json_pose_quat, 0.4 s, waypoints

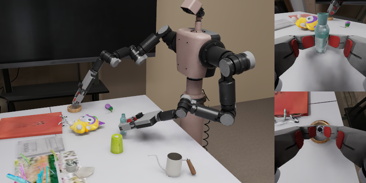R 703 -417 40, 52 -11 -85, -20 -98 0, 17. L 493 24 54, 57 -72 -40, -79 -61 -1, 9. Camera 995 1675 895, -32 -88 -34, -94 34 0
{"right": {"position": [0.703, -0.417, 0.040], "rotation": [0.029, 0.956, -0.096, 0.275], "gripper": 0.017}, "left": {"position": [0.493, 0.024, 0.054], "rotation": [0.234, 0.750, -0.371, 0.494], "gripper": 0.009}}

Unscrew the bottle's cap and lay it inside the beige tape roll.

{"right": {"position": [0.704, -0.418, 0.035], "rotation": [0.029, 0.956, -0.095, 0.275], "gripper": 0.034}, "left": {"position": [0.492, 0.025, 0.052], "gripper": 0.014}}
